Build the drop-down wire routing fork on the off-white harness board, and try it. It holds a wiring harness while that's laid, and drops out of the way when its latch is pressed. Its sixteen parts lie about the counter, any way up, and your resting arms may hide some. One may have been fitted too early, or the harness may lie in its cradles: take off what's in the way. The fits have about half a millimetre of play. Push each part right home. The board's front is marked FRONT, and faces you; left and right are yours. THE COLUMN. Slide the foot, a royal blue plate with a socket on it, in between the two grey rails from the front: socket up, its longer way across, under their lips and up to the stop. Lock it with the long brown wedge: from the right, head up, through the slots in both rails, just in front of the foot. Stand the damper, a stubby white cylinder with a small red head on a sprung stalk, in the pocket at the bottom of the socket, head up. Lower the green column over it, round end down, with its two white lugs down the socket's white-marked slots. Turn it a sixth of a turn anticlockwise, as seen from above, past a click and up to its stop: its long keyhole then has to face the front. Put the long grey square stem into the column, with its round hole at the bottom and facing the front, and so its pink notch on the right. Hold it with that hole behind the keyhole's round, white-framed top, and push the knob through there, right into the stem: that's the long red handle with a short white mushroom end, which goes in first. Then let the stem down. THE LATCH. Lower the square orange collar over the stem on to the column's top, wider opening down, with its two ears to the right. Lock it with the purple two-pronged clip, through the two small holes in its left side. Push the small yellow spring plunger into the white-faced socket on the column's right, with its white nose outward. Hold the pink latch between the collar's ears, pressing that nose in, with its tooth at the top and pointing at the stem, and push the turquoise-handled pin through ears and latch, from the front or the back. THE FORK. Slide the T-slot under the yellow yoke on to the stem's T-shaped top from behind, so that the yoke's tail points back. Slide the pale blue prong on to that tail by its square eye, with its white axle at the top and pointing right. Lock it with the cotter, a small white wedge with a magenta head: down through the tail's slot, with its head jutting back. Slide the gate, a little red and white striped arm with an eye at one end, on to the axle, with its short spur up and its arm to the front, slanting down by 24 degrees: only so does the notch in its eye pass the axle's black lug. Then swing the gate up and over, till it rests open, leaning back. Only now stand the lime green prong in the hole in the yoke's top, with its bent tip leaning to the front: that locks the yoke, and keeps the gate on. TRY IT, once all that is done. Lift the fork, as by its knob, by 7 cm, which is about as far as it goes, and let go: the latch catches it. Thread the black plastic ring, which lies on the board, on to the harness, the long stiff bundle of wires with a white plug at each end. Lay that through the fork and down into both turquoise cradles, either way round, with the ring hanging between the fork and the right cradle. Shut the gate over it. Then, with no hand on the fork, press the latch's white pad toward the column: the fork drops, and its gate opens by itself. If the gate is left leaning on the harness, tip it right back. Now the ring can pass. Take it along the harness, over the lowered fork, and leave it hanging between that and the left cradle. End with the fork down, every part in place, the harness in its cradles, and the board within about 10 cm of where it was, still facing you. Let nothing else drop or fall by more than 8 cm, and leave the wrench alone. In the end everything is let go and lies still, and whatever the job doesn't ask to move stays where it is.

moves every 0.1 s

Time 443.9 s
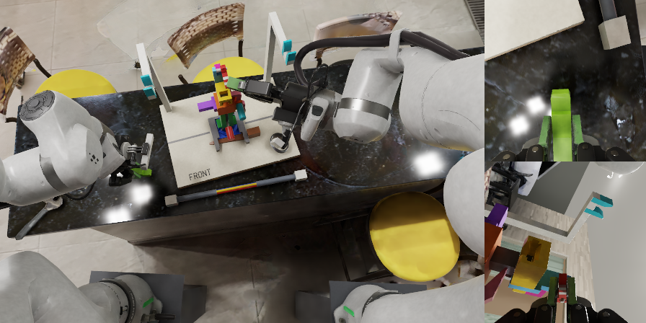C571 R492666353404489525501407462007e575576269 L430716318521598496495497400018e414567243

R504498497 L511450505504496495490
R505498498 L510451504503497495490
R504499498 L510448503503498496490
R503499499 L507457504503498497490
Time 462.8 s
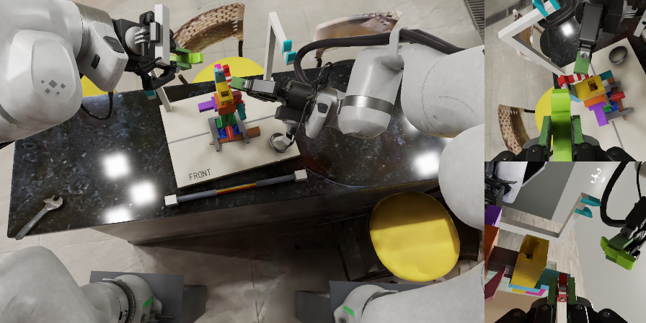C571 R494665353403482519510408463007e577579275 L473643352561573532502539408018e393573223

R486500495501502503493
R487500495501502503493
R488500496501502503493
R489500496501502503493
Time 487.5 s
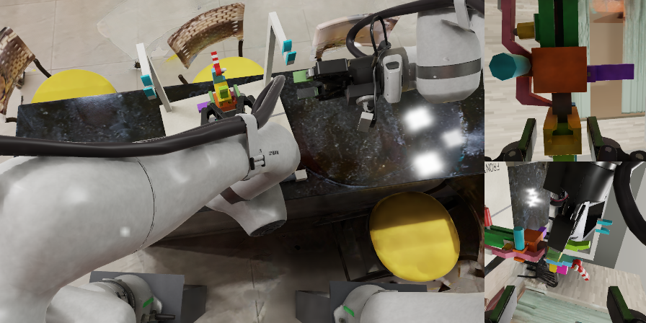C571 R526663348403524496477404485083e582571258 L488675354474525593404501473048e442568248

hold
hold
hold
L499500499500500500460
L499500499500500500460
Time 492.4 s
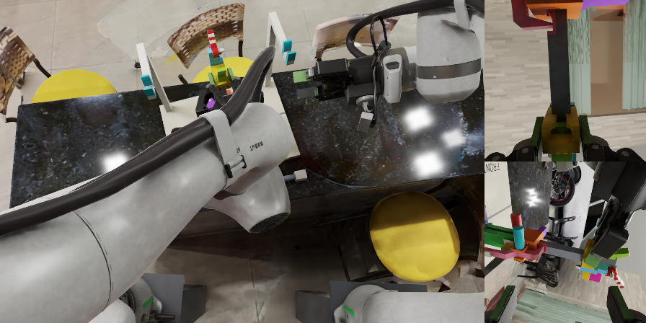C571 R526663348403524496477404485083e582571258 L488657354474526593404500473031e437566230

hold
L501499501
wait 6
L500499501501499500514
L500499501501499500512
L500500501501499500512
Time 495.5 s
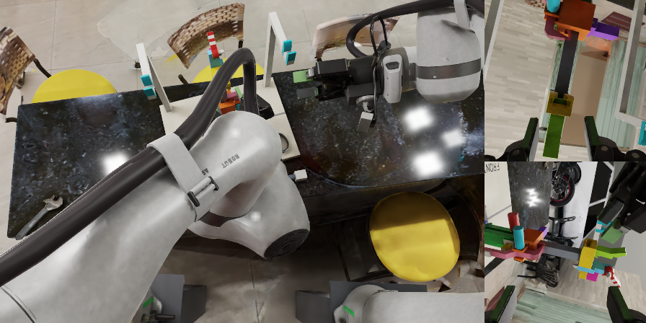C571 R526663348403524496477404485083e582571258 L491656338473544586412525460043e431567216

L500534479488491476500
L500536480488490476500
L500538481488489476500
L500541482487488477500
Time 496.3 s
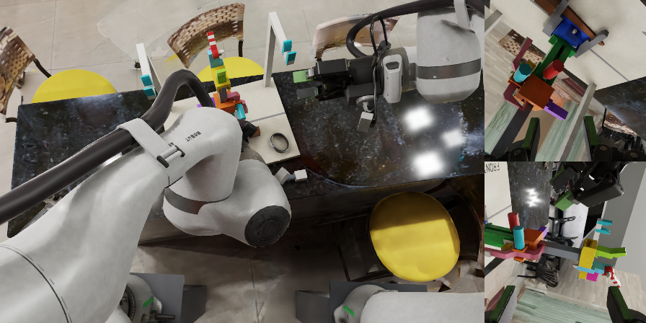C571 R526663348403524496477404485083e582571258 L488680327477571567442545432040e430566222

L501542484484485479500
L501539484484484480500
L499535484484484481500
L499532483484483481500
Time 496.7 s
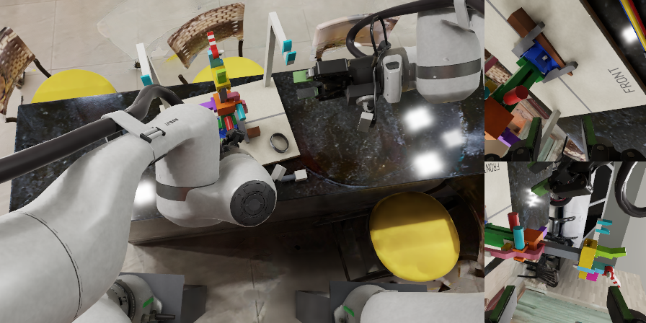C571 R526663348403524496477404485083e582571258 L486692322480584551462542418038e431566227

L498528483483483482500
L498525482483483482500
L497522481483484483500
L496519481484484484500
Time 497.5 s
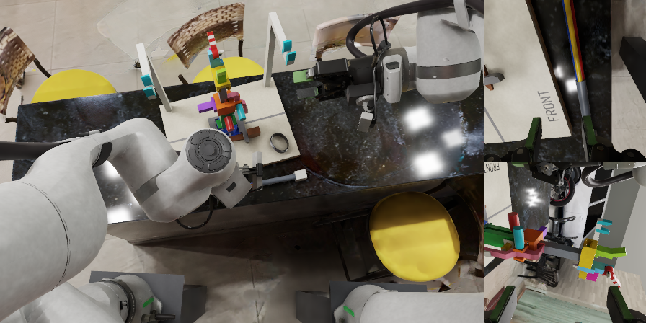C571 R526663348403524496477404485083e582571258 L479707309491599513506514401038e429565234

L500513493489489490500
L501513497493493493500
L503512500496496494500
L505512501497497494500
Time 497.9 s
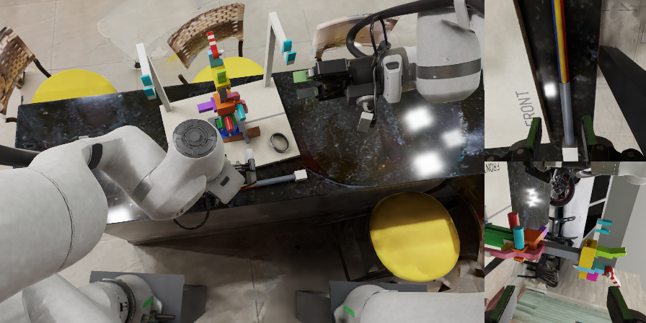C571 R526663348403524496477404485083e582571258 L477712306495600503516504401038e429565238

L505511503498498495500
L505510504499498495500
L505509505499498495500
L505508505499498495500
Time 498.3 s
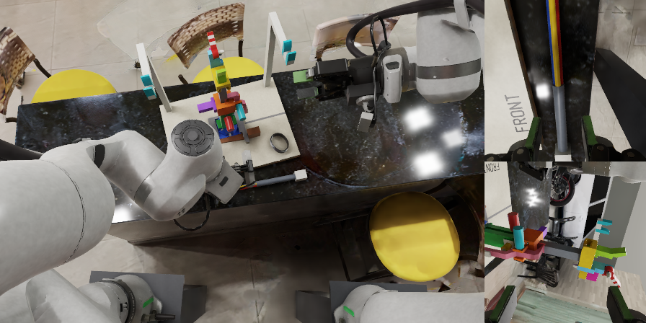C571 R526663348403524496477404485083e582571258 L477715304496600500518501402038e431566241

L505508506500499495500
L505506507500499495500
L505503507501500496500
L505501508502500496500
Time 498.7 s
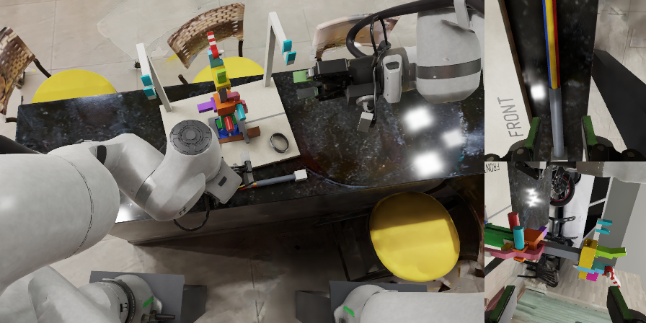C571 R526663348403524496477404485083e582571258 L476717304496600498520499402038e432566243

L506499509502500496500
L506498509502500496500
L506498509502500496500
L505498507502500497500
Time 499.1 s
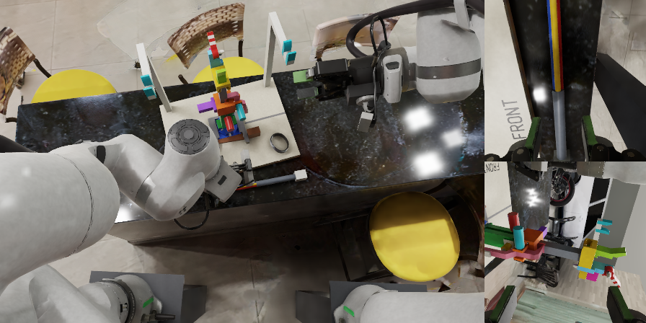C571 R526663348403524496477404485083e582571258 L477717305499600499520499402038e432566244

L503499505
L502500502
hold
hold
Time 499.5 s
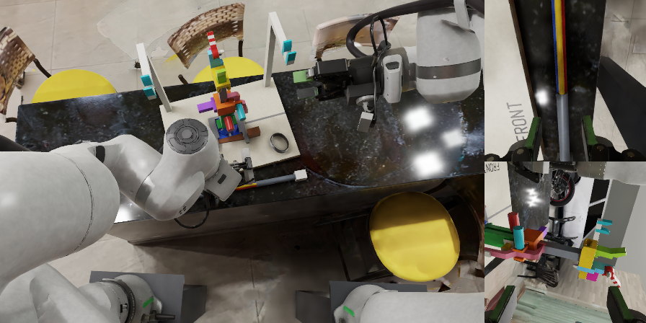C571 R526663348403524496477404485083e582571258 L478717306500600500520500402038e433566244

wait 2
L500510500
L500518500
L499521499
L499523499
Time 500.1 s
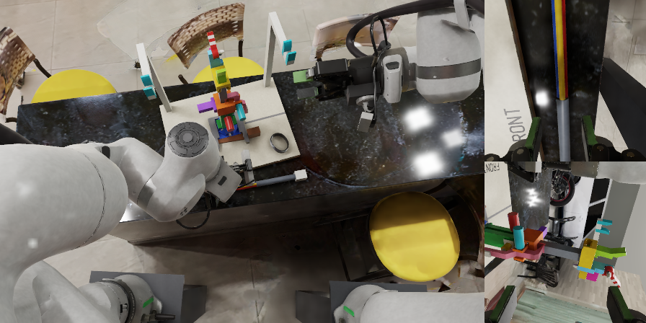C571 R526663348403524496477404485083e582571258 L478721306500600500520500402038e435567248

L499521499
L499517500
L500514500
L501512501
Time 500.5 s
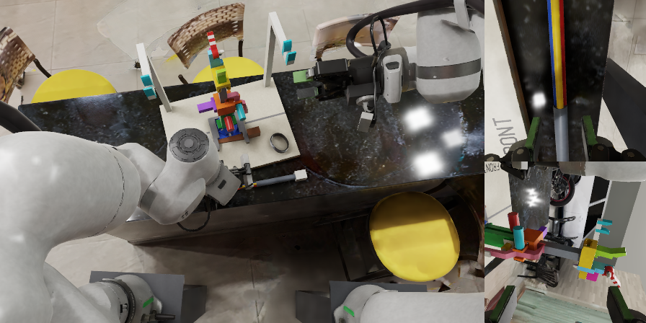C571 R526663348403524496477404485083e582571258 L477726305500600500520500402038e439568253

L501510501
L502510502
L502510502
L502507502
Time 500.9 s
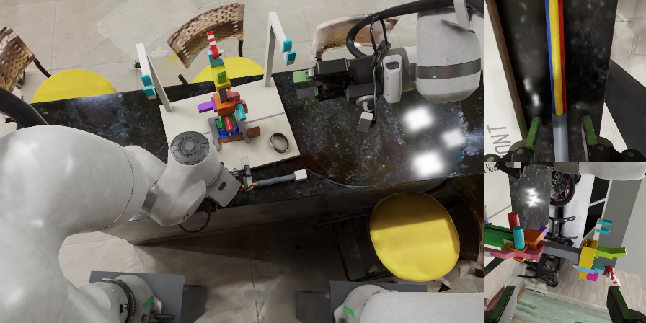C571 R526663348403524496477404485083e582571258 L477729305500600500520500402038e441569256

L502505502
L502502502
L502500502
L502500502
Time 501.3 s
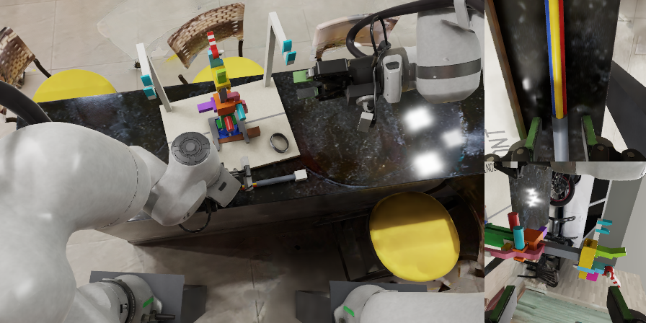C571 R526663348403524496477404485083e582571258 L477730306500600500520500402038e442570257

L502500502
hold
hold
hold
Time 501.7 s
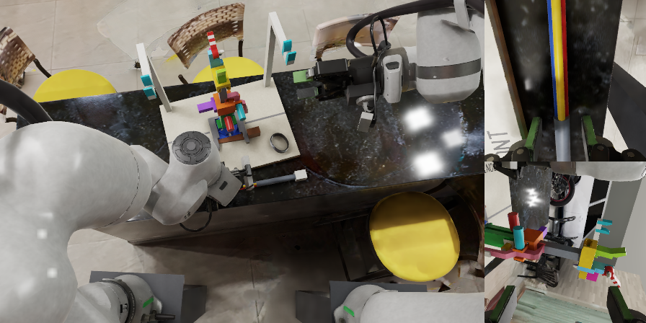C571 R526663348403524496477404485083e582571258 L478730306500600500520500402038e442570257

hold
hold
hold
L499499499500500500461
L499499499500500500461
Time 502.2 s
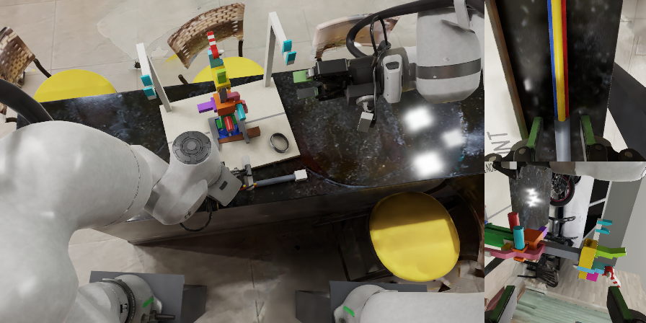C571 R526663348403524496477404485083e582571258 L478730306500600500520500402031e442570257

L500499499500500500465
L500499499500500500474
L500499499500500500483
L499499499500500500485
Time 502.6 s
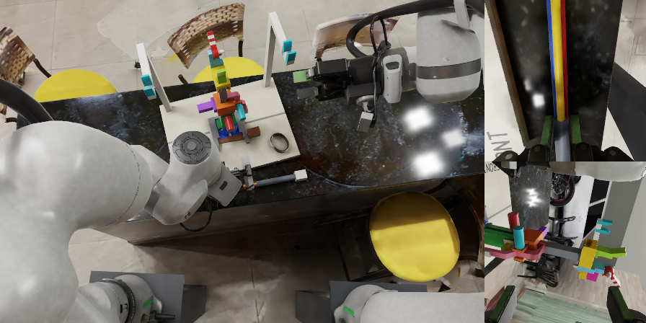C571 R526663348403524496477404485083e582571258 L478730306500600500520500402015e442570257

L499499499500500500485
L499499499500500500485
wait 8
R501503499506496499500
R502505499513492497500
R503511498518488495500
R504516498520486494500
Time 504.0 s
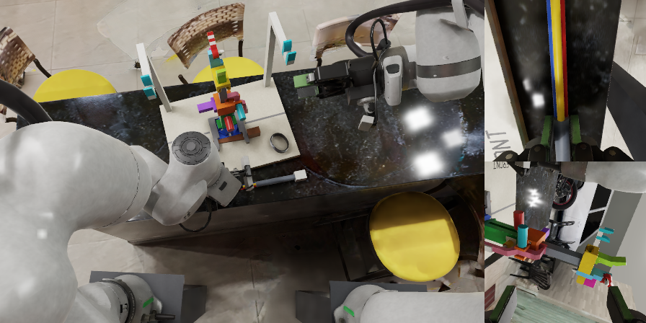C571 R526664347404526493477407472083e582571259 L477730306500600500520500402015e442570257

R505522498521485493500
R506526499521485493500
R506529500521486493500
R506531500522486493500
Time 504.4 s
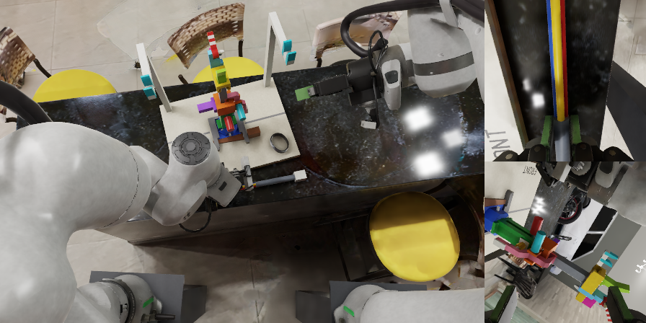C571 R528671346407533487478417449083e582572262 L477730306500600500520500402015e442570257

R506532500522486492500
R507533499522485492500
R507533499522485492500
R507533499522485492500
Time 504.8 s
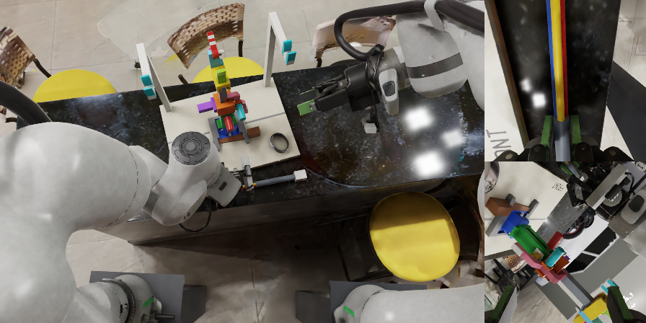C571 R530679345411542483482432429083e582574265 L477730306500600500520500402015e442570257

R507534499522486492500
R507535498522486492500
R507535497522486492500
R507535496521485492500
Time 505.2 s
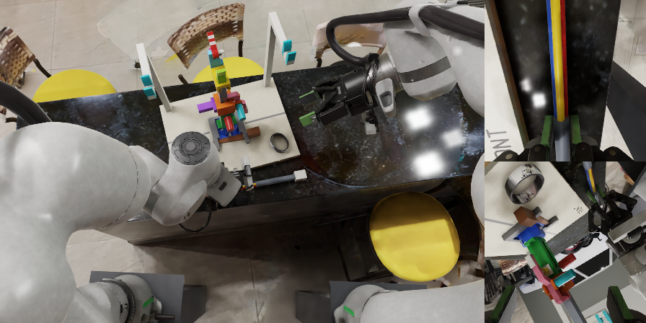C571 R533689345416551483489452413083e582575267 L477730306500600500520500402015e442570257

R507535494521485492500
R508535493521486492500
R508535492522486492500
R508534491522486492500
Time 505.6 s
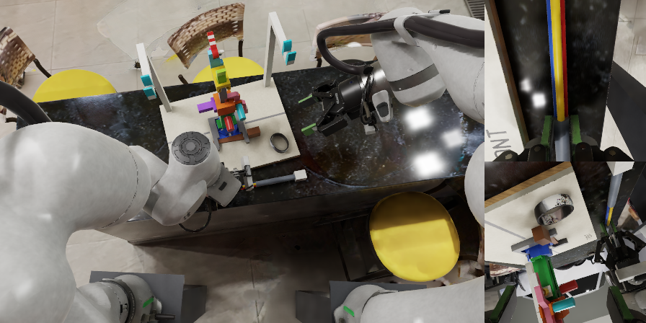C571 R535698345421559484499473404083e581576269 L477730306500600500520500402015e442570257

R506534491522486491500
R504533491521486492500
R502525492515489493500
R498521493510493495500
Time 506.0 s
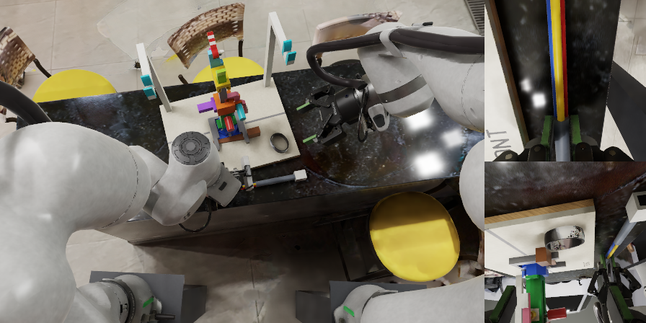C571 R536706343426566487510492401083e580576270 L477730306500600500520500402015e442570257

R496518495507495496500
R494517495506497497500
R493516496505498497500
R493514496504498498500
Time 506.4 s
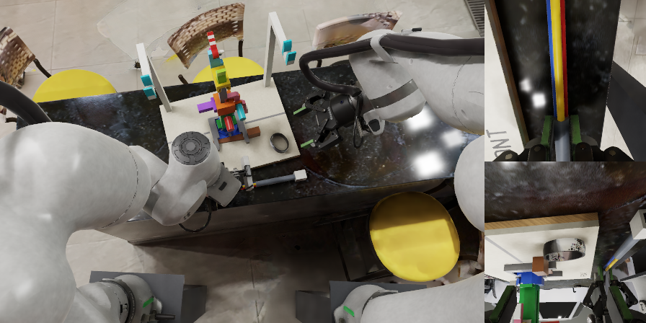C571 R535711342428568488514497401083e580577271 L477730306500600500520500402015e442570257

R494513497503499498500
R494512497503499498500
R495512497503499498500
R495510497503500498500
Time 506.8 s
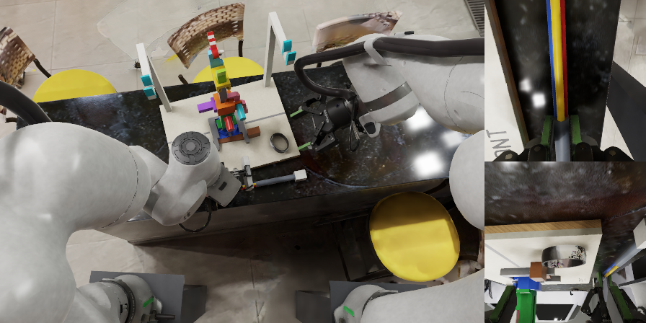C571 R533713342429569488516500401083e579578272 L477730306500600500520500402015e442570257

R497508498
R498505498
R499504498
R499503498
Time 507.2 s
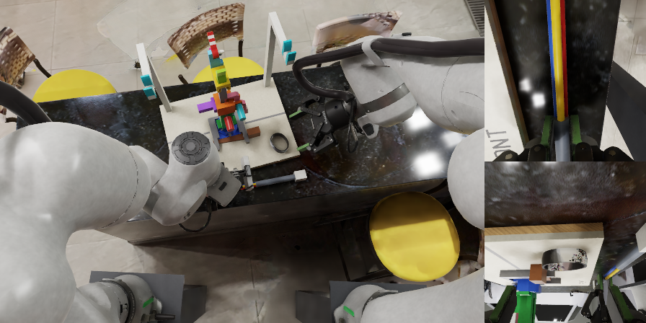C571 R533714342429569489516501401083e579578273 L477730306500600500520500402015e442570257

R499503498
R499502497
R500501498
hold
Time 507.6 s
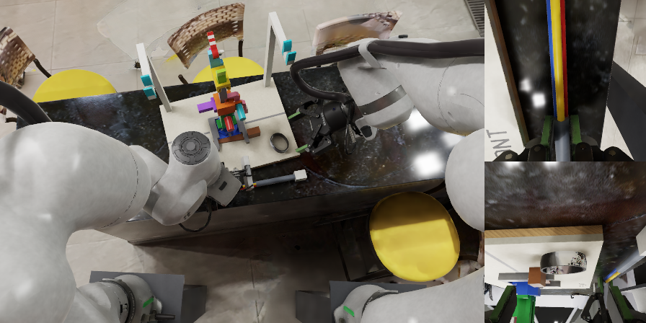C571 R532715341430570489516501401083e578578273 L477730306500600500520500402015e442570257

R502499500
R502498500
R502498500
R501498500
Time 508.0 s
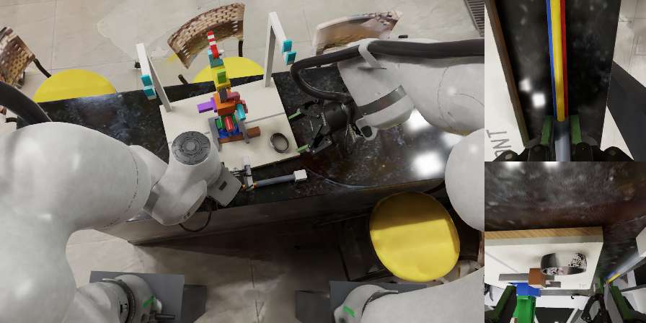C571 R532715341430570490516501401083e578578273 L477730306500600500520500402015e442570257

R500498499
R500498499
R499498499
R500498499
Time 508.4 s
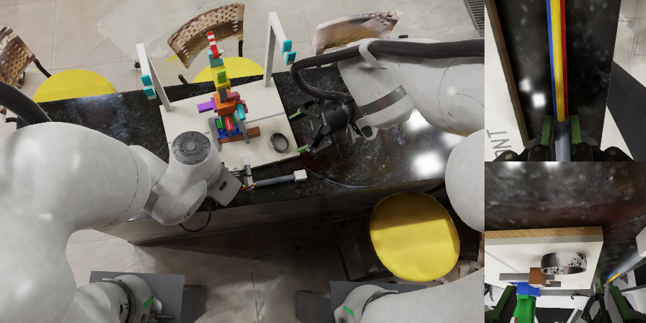C571 R532715341430570490516501401083e578578272 L477730306500600500520500402015e442570257

hold
hold
hold
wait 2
R504493503500493500500
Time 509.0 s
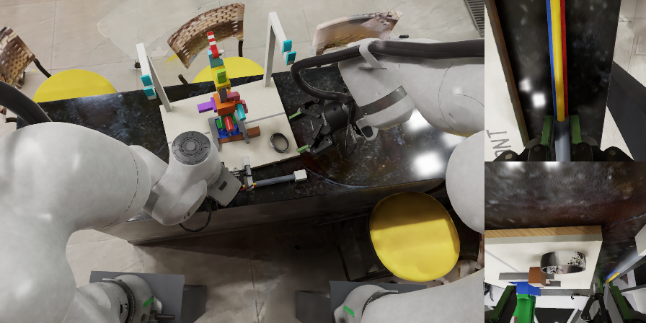C571 R533715341430571490516501401083e578577272 L477730306500600500520500402015e442570257

R508486506500486500500
R505489506499486500500
R501495506499489500500
R496503503498493499500
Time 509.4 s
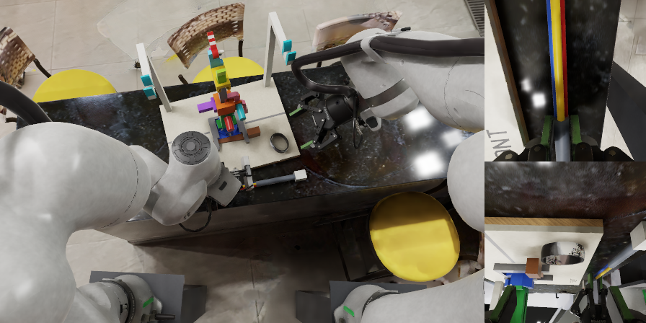C571 R534711342431571484526503403083e578577272 L477730306500600500520500402015e442570257

R494509501498494499500
R493511501498495499500
R493513502498495499500
R495513504498495499500
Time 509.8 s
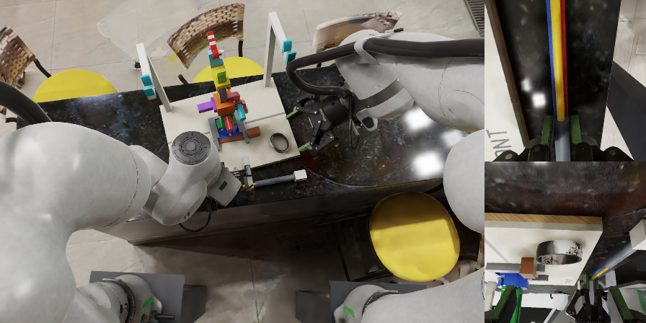C571 R531712340432571481529502404083e578578272 L477730306500600500520500402015e442570257

R497511505498496499500
R498510506498497500500
R499508506
R500507506
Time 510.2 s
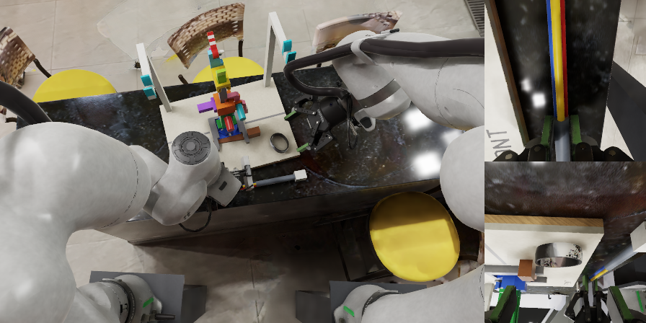C571 R531713340432571480530502405083e577578274 L477730306500600500520500402015e442570257

R500507506
R500506506
R500506505
R499504503
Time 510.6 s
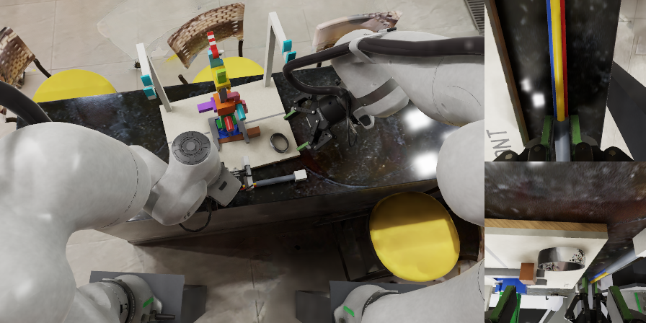C571 R531715342433571479532502405083e577580275 L477730306500600500520500402015e442570257

R500502502
hold
R500498500
R500497499
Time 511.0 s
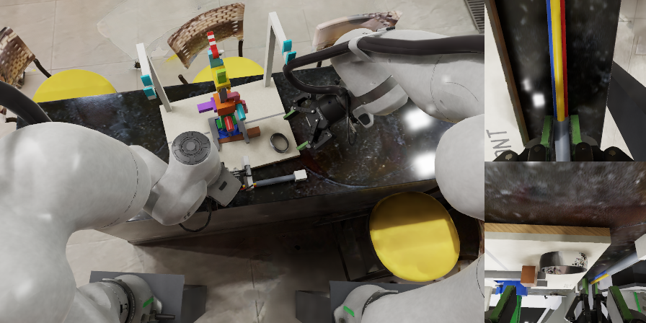C571 R531715342433570478532501405083e578581277 L477730306500600500520500402015e442570257

R500498498
R500498498
R500498498
R500498498
R501498498
R501498498
R494505496501499499500
R489511495
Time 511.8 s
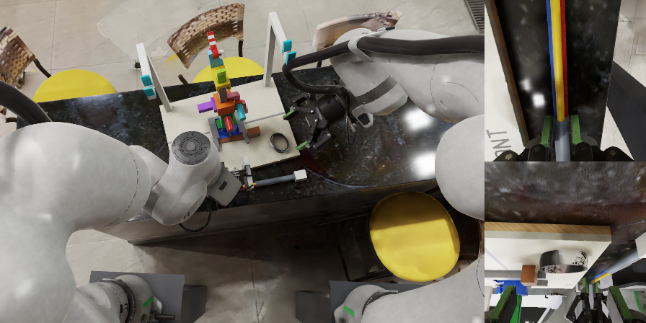C571 R530715342432570477532500405083e578581277 L477730306500600500520500402015e442570257

R487514494501498499500
R487518495
R489520497501499499500
R490521498
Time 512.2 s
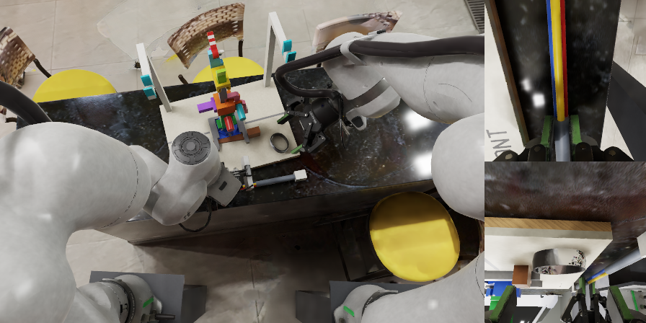C571 R527717339433570475535499406083e577581278 L477730306500600500520500402015e442570257

R491520500
R492518502503500499500
R491517503503500499500
R491516503503500499500
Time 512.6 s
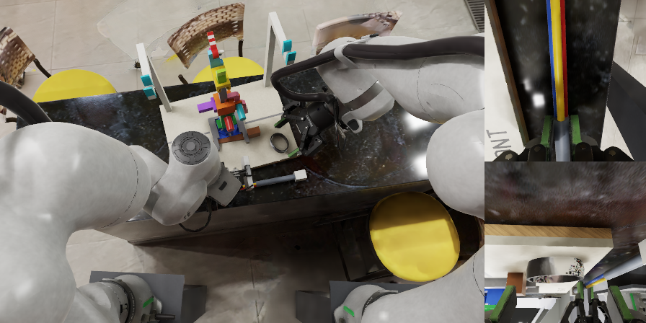C571 R525720338434570473536498407083e576582279 L477730306500600500520500402015e442570257

R491516503503500500500
R493514504503501500500
R494513505503501500500
R496511506503501500500
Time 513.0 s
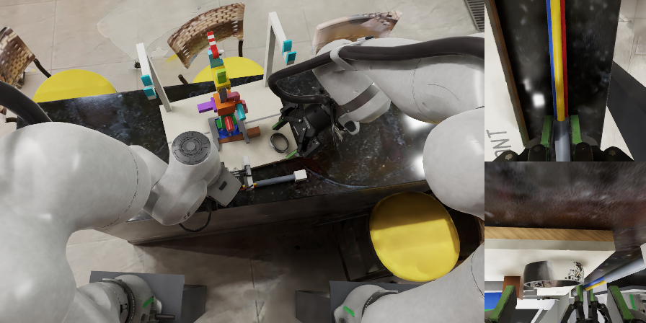C571 R524721337434570473536498407083e576583280 L477730306500600500520500402015e442570257

R496510506504501500500
R496510507504501500500
R496510506504501500500
R497509504
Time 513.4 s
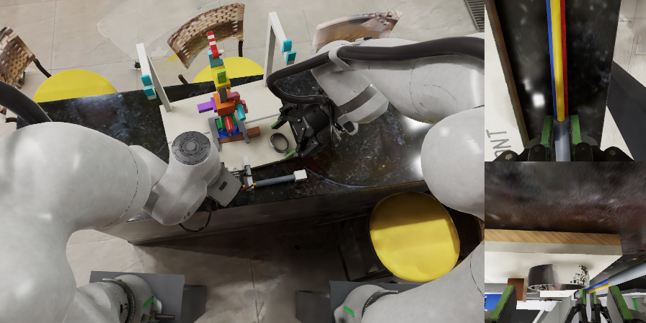C571 R523722339434571475535500406083e575583280 L477730306500600500520500402015e442570257

R498507502
R500504502
R501501502
R502499502
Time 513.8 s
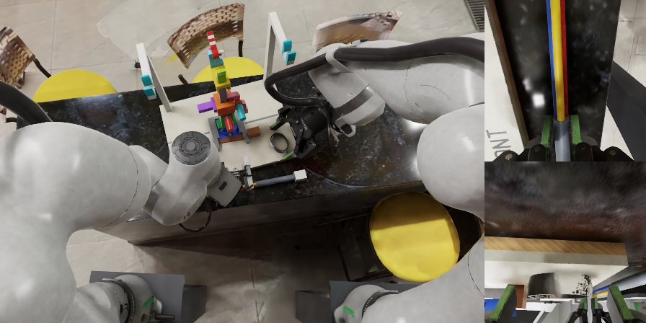C571 R523724339434571476535501406083e575584281 L477730306500600500520500402015e442570257

R502498502
R501498501
hold
hold
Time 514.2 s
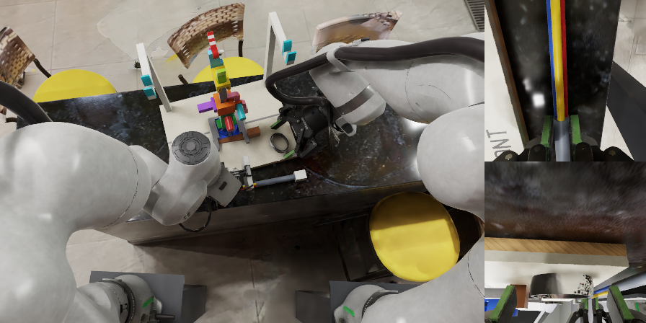C571 R523724339434571476535501406083e575584281 L477730306500600500520500402015e442570257

hold
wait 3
R500498500499500500460
R500498499499500500460
R500498499499500500460
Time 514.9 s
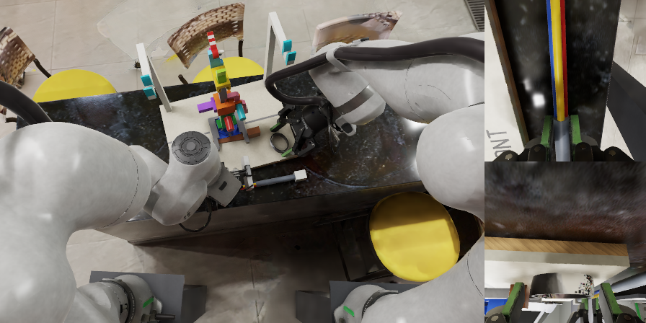C571 R523724339434571476535501406065e575584281 L477730306500600500520500402015e442570257

R500499499499500500460
R500499499499500500460
R500499498499500500460
R500499499499500500460
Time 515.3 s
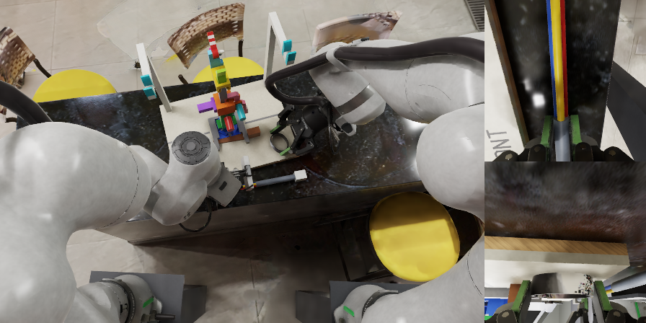C571 R523724339434571476535501406059e575584281 L477730306500600500520500402015e442570257

R500499499499500500460
hold
hold
hold
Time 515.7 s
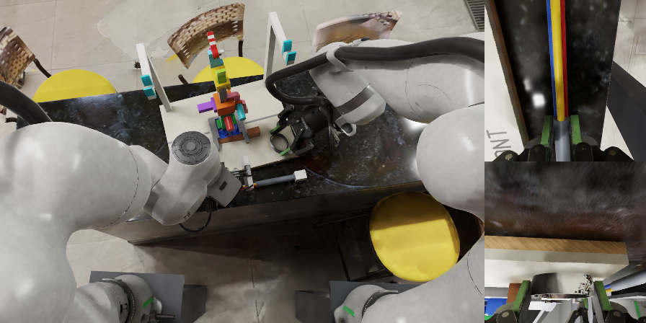C571 R523723339434571476535501406059e575584281 L477730306500600500520500402015e442570257

hold
hold
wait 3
R501485500
R501470500
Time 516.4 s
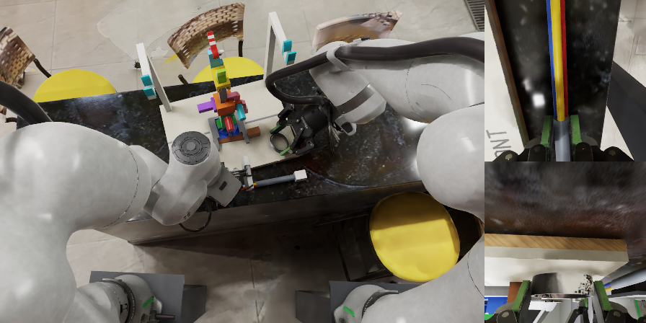C571 R523722339434571475535500406059e575584280 L477730306500600500520500402015e442570257

R502471500
R503469500504497501490
R505470499508494502490
R506474497511490503490
